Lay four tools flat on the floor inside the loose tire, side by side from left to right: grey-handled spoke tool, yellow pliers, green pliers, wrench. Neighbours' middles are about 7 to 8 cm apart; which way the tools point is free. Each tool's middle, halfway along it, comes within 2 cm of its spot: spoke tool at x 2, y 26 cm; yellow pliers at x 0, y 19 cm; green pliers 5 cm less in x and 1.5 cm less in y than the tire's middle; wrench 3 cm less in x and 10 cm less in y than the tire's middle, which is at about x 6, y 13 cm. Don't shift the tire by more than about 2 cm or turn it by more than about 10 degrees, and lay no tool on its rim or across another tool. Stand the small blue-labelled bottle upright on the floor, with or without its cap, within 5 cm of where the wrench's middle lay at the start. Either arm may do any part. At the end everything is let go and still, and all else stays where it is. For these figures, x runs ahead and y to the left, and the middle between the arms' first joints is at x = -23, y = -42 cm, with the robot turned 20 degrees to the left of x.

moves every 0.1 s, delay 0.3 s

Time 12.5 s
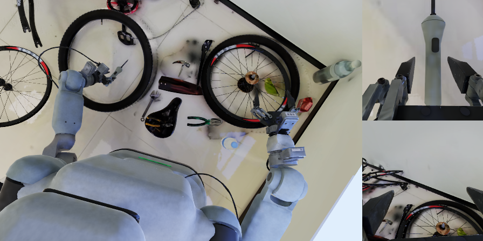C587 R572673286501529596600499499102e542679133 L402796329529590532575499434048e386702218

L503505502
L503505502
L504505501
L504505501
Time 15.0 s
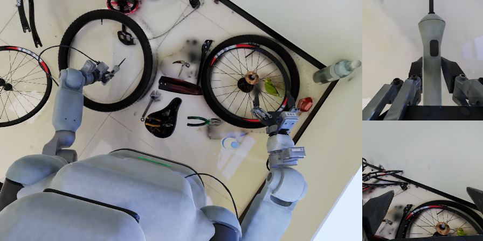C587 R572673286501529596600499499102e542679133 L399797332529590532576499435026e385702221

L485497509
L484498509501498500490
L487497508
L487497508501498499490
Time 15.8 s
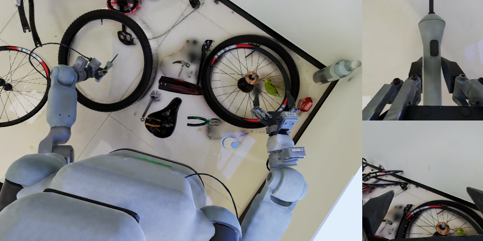C587 R572673286501529596600499499102e542679133 L389797337527590534579499439026e383701226

L487497507501498500490
L485497508
L483497509501498500490
L483497510500497500490
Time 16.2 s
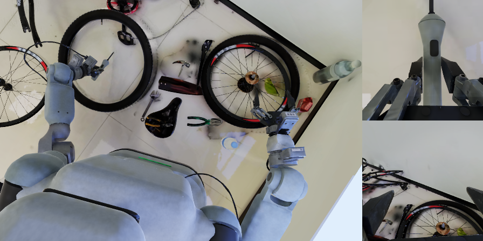C587 R572673286501529596600499499102e542679133 L385797338526590534580499441026e383701229

L488498508
L487497508
L486497508501498499490
L484497509
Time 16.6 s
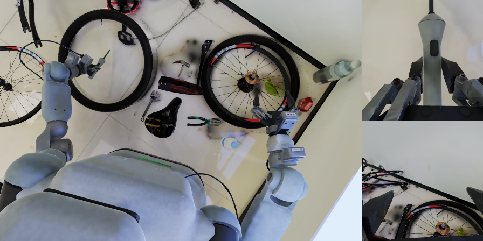C587 R572673286501529596600499499102e542679133 L380797341525590535582499443026e382699232

L484497509501498500490
L487497508
L487497508501498500490
L486497508500497499490
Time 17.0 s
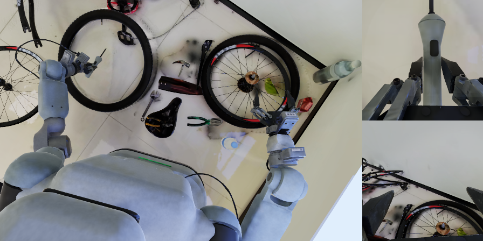C587 R572673286501529596600499499102e542679133 L375797343525590535583499444026e381699234

L483497509
L483496510501498500490
L487497507
L488500507501498500490
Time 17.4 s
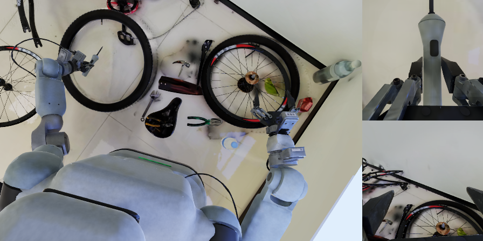C587 R572673286501529596600499499102e542679133 L370797346524590536584499446026e380697237

L487502508
L485503509500497500490
L484503509
L487502508
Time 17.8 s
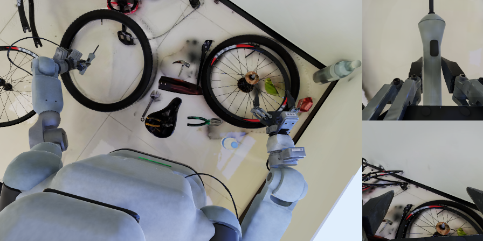C587 R572673286501529596600499499102e542679133 L366797348523590537585499448026e378696241

L491503505500499500490
L496505503
L498503502501499499526
L498499501501500499526
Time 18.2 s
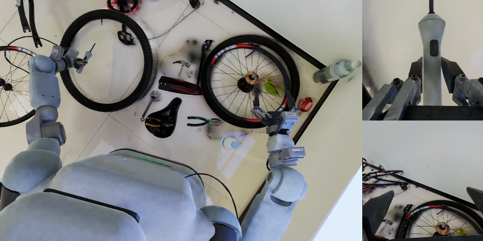C587 R572673286501529596600499499102e542679133 L361799350522590537587499450026e378694246

L498498501500500500523
L498499500500500500508
hold
hold
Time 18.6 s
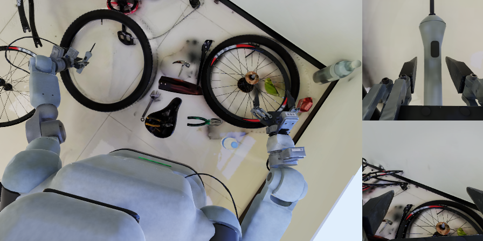C587 R572673286501529596600499499102e542679133 L361800351523590538587499450049e378693247

hold
hold
L500494499
L501488499
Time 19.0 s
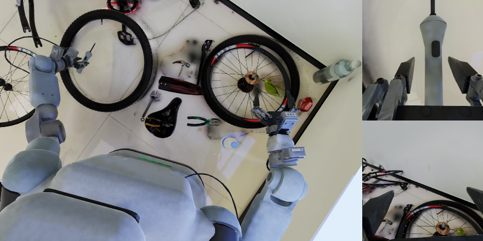C587 R572673286501529596600499499102e542679133 L361800351523590538587499450050e378693247

L501484500
L501484500
L501487500
L503488499500502500500
L505487497500503500500
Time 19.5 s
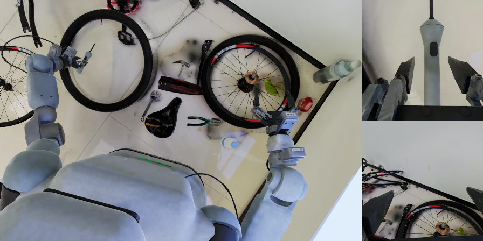C587 R572673286501529596600499499102e542679133 L361795350523590537587499450050e377694244

L504486497500503501500
L505486496500503501500
L505486497500503501500
L506488495500504501500
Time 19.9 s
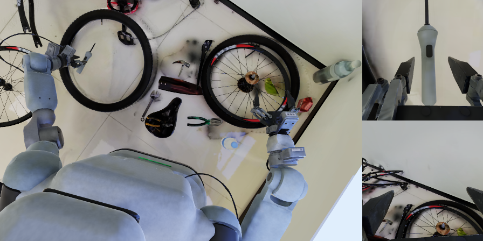C587 R572673286501529596600499499102e542679133 L363790349524590537586498448050e375694241

L507489494500505501500
L508489493500505501500
L508489493500505501500e501503492
L508489493500504500500e502503493
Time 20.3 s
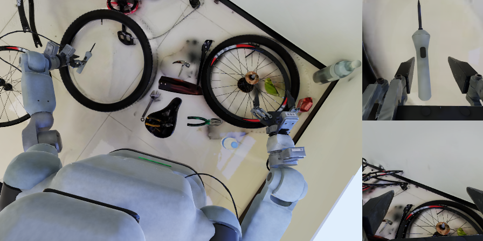C587 R572673286501529596600499499102e542679133 L365785347525590535583499444050e374695237

L506493497
L502498499
hold
hold
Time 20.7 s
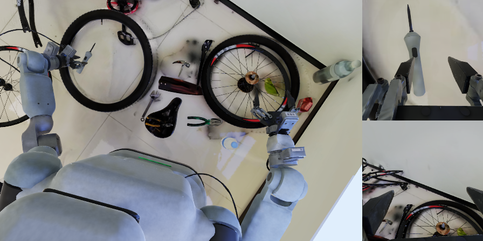C587 R572673286501529596600499499102e542679133 L367781345527590534580499440050e374695235

hold
hold
hold
L502499502500501501500e499499501
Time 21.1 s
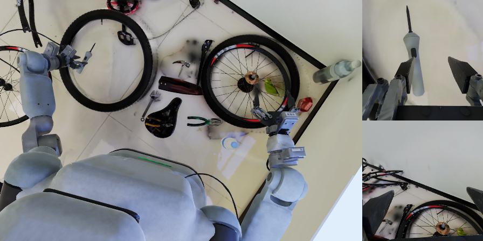C587 R572673286501529596600499499102e542679133 L368781345527590534580499440050e374695235

L506496507501503502500e498498502
L514491514503506503500e496497504
L523485521505508503500e495496506
L533482524506511504500e494495507
L542480525507513505500e492493508
L552479524508515505500e491492509
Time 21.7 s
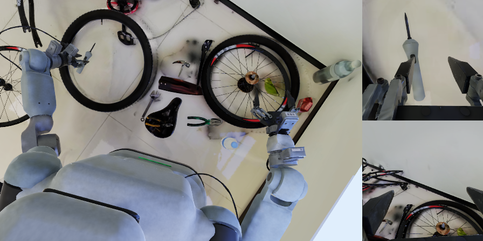C587 R572673286501529596600499499102e542679133 L373778349526590535576503435050e373694236

L560480520508517504500e490491511
L568482513507519504500e489490512
L574484503507520504500e488488512
L581488492507521503500e488488511
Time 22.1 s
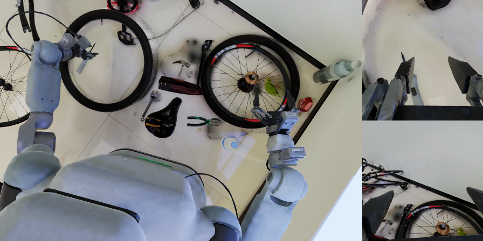C587 R572673286501529596600499499102e542679133 L392771358528588539562514423050e369691239

L583494478505521502500e488487511
L582499465503521501500e488486512
L578503453501521500500e487485512
L572508440500521499500e488485511
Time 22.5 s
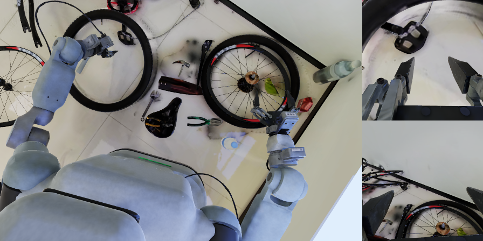C587 R572673286501529596600499499102e542679133 L423766356536585538538524411050e364687243

L565511429498520499500e488485510
L555514419496518499500e488485509
L546514415495516499500e489485509
L534514412493515499500e489485508
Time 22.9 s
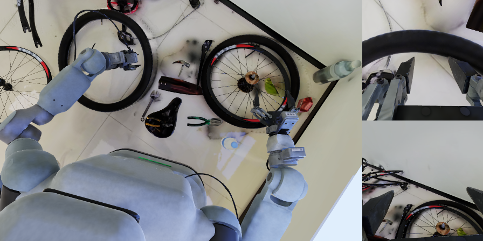C587 R572673286501529596600499499102e542679133 L451769333546585527513523404050e360681247

L525512411492514499500e490486507
L515510415492511500500e491486506
L509508419492509500500e492488506
L504506427492508500500e493489505
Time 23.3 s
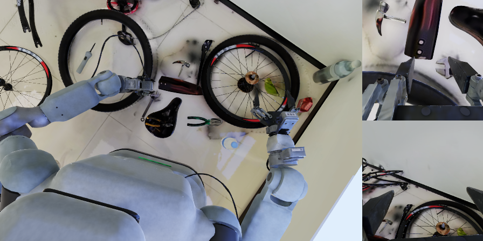C587 R572673286501529596600499499102e542679133 L466775299551585509494514401050e355676250

L500504438493507500500e494490504
L498502451494505500500e495492503
L497500464495503500500e496494502
L498500480498502500500e497496501
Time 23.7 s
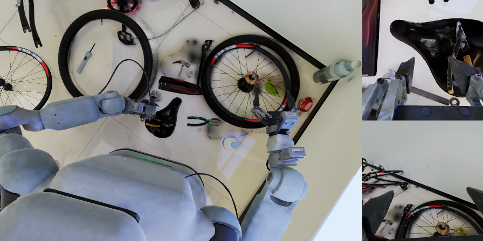C587 R572673286501529596600499499102e542679133 L469778270552585494483503401050e352671251

L499500493e499498501
hold
hold
hold
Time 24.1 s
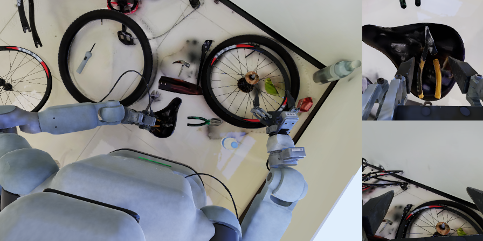C587 R572673286501529596600499499102e542679133 L468778260551585489481499402050e351670252

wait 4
L502505500500500504500
L504511499501499507500
L509512498501499508500
L506514498501499509500
L506510500501500506500
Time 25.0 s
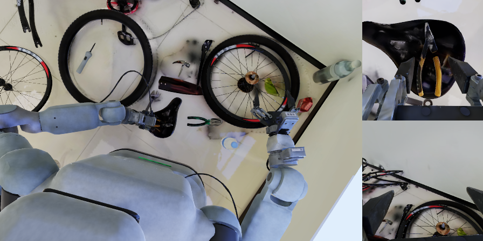C587 R572673286501529596600499499102e542679133 L469779260547588490481499402050e354672253

L505510499501500504500
L503514500501499504500
L505515498500499504500
L503516498500499504500e515508507
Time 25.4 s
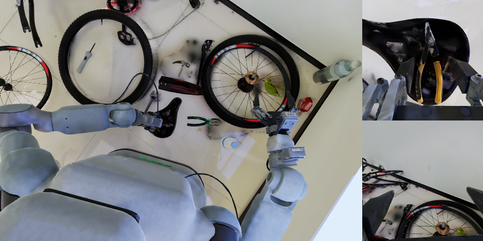C587 R572673286501529596600499499102e542679133 L471784260539592492482499402050e360677255

L503515499500500504500e514507508
L502511501
L502507500
L500507499
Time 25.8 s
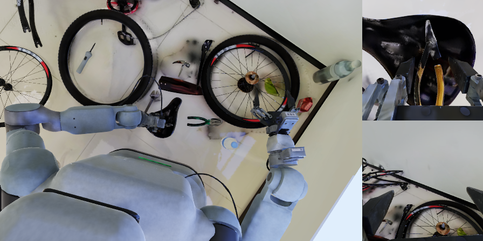C587 R572673286501529596600499499102e542679133 L473790259534594493483499402050e364680256

L501507499
L500505499500500500460
L499503499500500500460
L499502498500500501460
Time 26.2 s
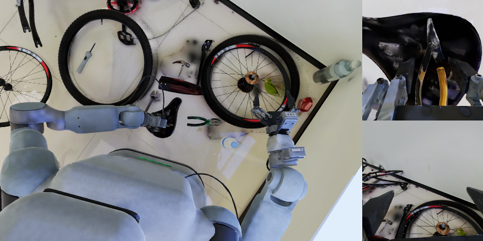C587 R572673286501529596600499499102e542679133 L474792260533594493482499402050e366682257

L499502498500500501467
L499502498500500500467
L500501498499500500467
L499495499
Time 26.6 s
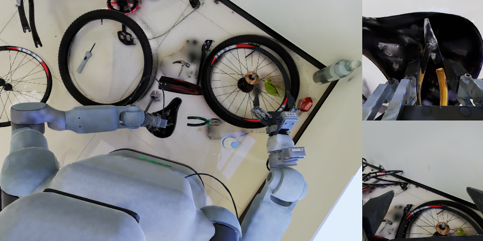C587 R572673286501529596600499499102e542679133 L474792260533594493482499402033e367682257

L498489500499499500490
L500484502
L502482503500499498490e494488510
L502484503
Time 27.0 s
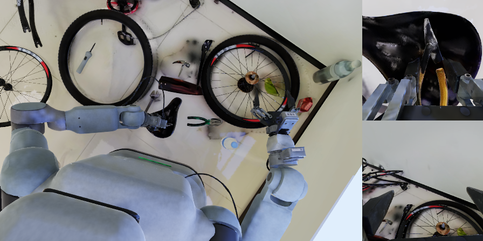C587 R572673286501529596600499499102e542679133 L473791259533594492483498402034e366681257

L499486503501499497490
L498485505500498496490
L497485504499497496490
L499484505500497495490
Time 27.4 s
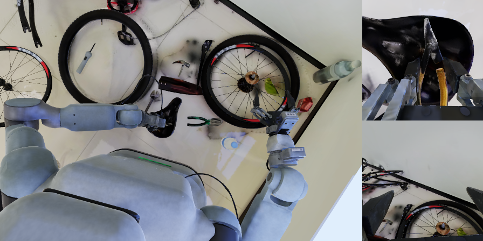C587 R572673286501529596600499499102e542679133 L473785260535593493484499401034e363677260

L499484505500497495490e488486502
L496486506499496494490e486484502
L495486508500496493490
L493488508500496493490
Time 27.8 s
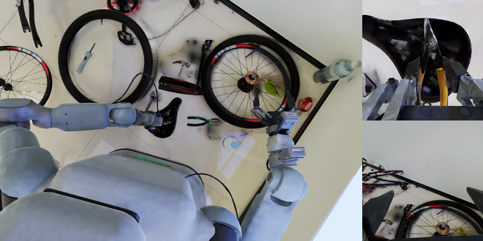C587 R572673286501529596600499499102e542679133 L471780261541591494489498401034e358672259

L495487506499496493490
L495489507500496494490
L498493505500497497490
L500497501
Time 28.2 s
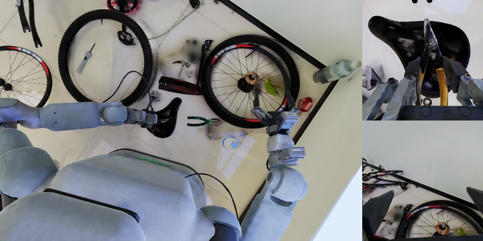C587 R572673286501529596600499499102e542679133 L468775264550586496495498400034e352666257

L503497501
L503497501
L503497501
L503498501
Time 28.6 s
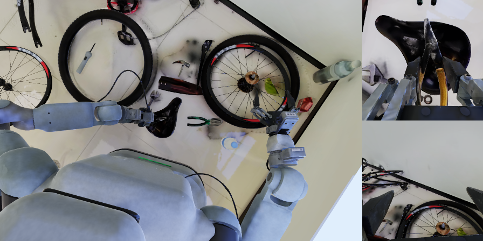C587 R572673286501529596600499499102e542679133 L467774265551586496497498400034e350665256

L502499500
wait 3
L490503509500498501490e497495501
L464510531498493505490e492484504
L426517564496485511490e485469506
L397513594496476513490e480458505
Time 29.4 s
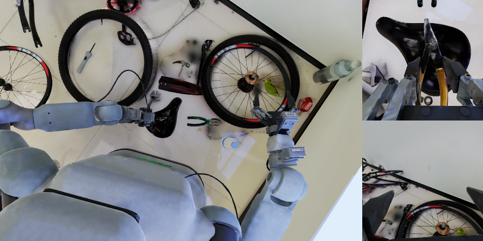C587 R572673286501529596600499499102e542679133 L467774265552585496497497400034e348662256

L381499610497470511490e478452501
L423495571500481507490e487470499
L423485569501480505490e488471496
L419471571500475500490e486467493
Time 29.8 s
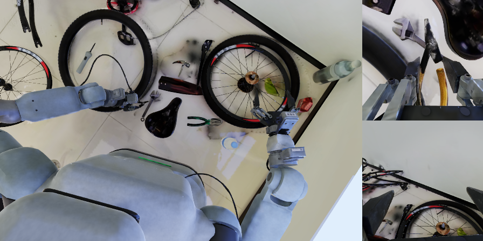C587 R572673286501529596600499499102e542679133 L428776300539592505531492405034e342649257

L425477565504482503490e488473493
L444479545503486502490e492481493
L469482527501489498490e495488495
L469487525503493501490e496490496
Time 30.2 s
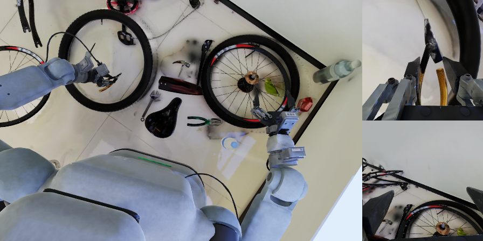C587 R572673286501529596600499499102e542679133 L402768323534593517554495416034e338639255

L489497507
hold
hold
hold
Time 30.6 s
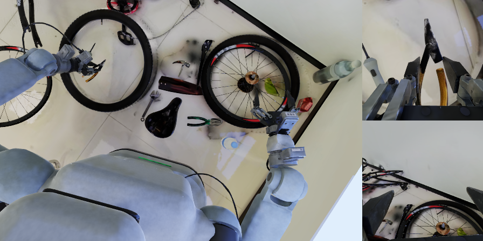C587 R572673286501529596600499499102e542679133 L395764329534592520561495421034e336635254

L495504503499498500490
L492509506499496500490
L490511507499495501490
L489512506499495501490
L490512506499496501490
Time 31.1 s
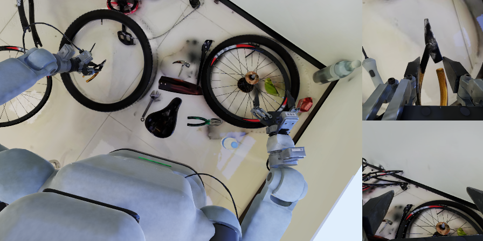C587 R572673286501529596600499499102e542679133 L394765331534592521564494423034e337636255

L489512506499496501490
L490512506499495501490
L489512507499495501490
L489512506499496501490
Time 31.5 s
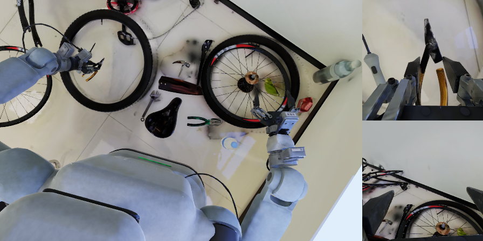C587 R572673286501529596600499499102e542679133 L391769333532592521568493427034e338638256

L489512506499496501490
L490512506499496501490
L491512506499496501490
L490512507499495501490
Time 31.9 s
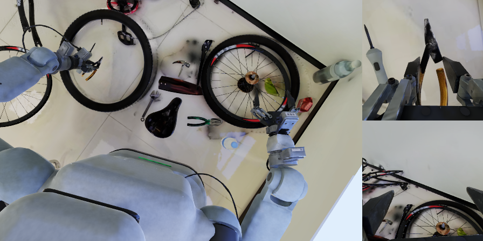C587 R572673286501529596600499499102e542679133 L387773336530593522572493431034e340641258

L490513507499495501490
L490512507499496501490
L490512506499496501490
L490512506499496501490
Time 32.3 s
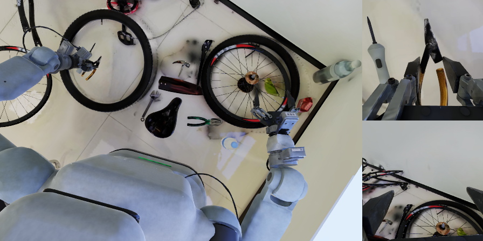C587 R572673286501529596600499499102e542679133 L384779339528593522576493436034e342645260

L491513505499496501490
L491513506499496500490
L491512506500496500490
L491513506500496501490
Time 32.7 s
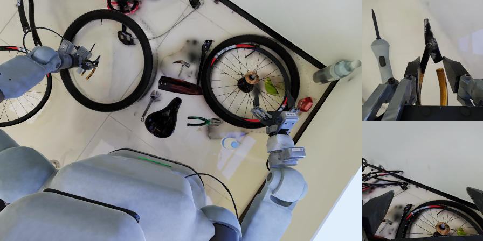C587 R572673286501529596600499499102e542679133 L382784341526594522579492440034e344648262

L492514504499497501490
L494514504499497500490
L492514504499497500490
L491514504500497501490
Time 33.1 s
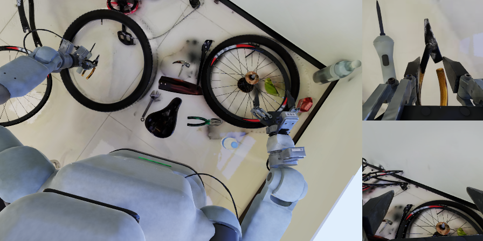C587 R572673286501529596600499499102e542679133 L380789343525594523582492443034e347652264

L493514503
L495515501
L496516501499498500490
L495516500
